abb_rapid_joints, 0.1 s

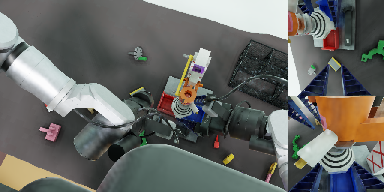R joints -39 -26 34 -51 70 -63 -13, 385 -2 52, 2 91 -41, 100 -2 0, 63. L joints -76 54 -102 -129 21 67 66, 336 96 96, 47 -19 -86, -87 3 -49, 29. Camera 114 21 892, 30 12 -95, 36 -93 0
T_ROB_R: MoveAbsJ [-39.1,-25.9,33.5,-51.1,70.3,-63.0,-12.9], vmax, fine, tool0;
T_ROB_R: g_MoveTo 63.0;
T_ROB_L: MoveAbsJ [-75.7,53.5,-101.6,-129.3,20.7,67.1,65.9], vmax, fine, tool0;
T_ROB_L: g_MoveTo 28.8;

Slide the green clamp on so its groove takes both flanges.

T_ROB_R: MoveAbsJ [-39.1,-25.9,33.5,-51.2,70.4,-62.9,-12.8], vmax, fine, tool0;
T_ROB_R: g_MoveTo 52.8;
T_ROB_L: MoveAbsJ [-81.7,32.8,-97.4,-114.6,49.8,80.7,73.9], vmax, fine, tool0;
T_ROB_L: g_MoveTo 27.6;
